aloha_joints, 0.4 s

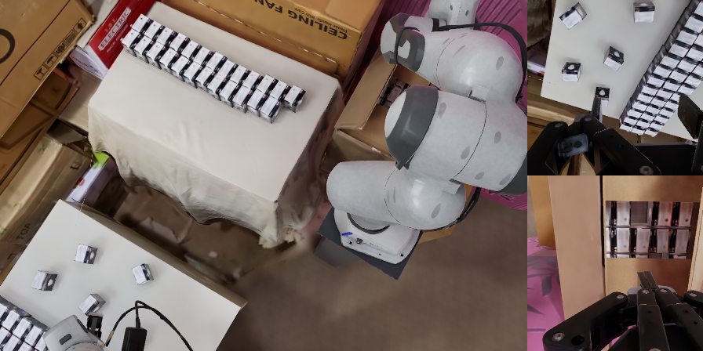R joints -65 -12 -15 -157 -11 143 19, 59 -683 137, -7 2 -100, 100 3 -7, 0. L joints 2 -33 -10 -169 -4 151 -25, 379 271 204, 26 4 -96, -36 93 -6, 72. Camera 124 -16 1362, 11 -18 -98, -86 -51 0
[0.034, -0.568, -0.177, -2.946, -0.063, 2.641, -0.443, 0.83, -1.139, -0.206, -0.256, -2.742, -0.198, 2.499, 0.323, 0.00]

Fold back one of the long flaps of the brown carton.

[0.087, -0.321, -0.302, -2.892, -0.056, 2.780, -0.635, 0.82, -1.140, -0.008, -0.277, -2.746, -0.170, 2.713, 0.290, 0.00]
